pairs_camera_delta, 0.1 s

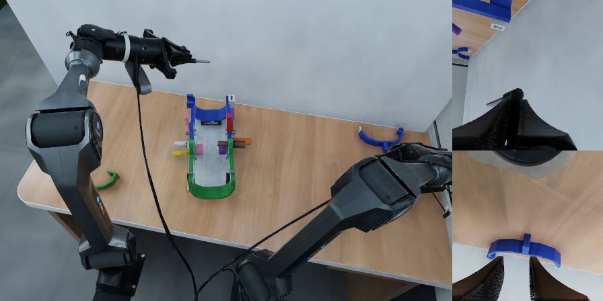R 457 5 912, 6 -13 99, -99 10 7, 25. L -99 -228 833, 79 -7 61, -45 -73 51, 11. Camera 807, 1 -57 -82

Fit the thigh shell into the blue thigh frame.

R: position x=-4 y=-4 z=+8 rotation rx=+2.1 ry=-2.7 rz=+4.3 grip=+1 | L: position x=+0 y=+0 z=+0 rotation rx=+0.0 ry=+0.0 rz=+0.0 grip=-11
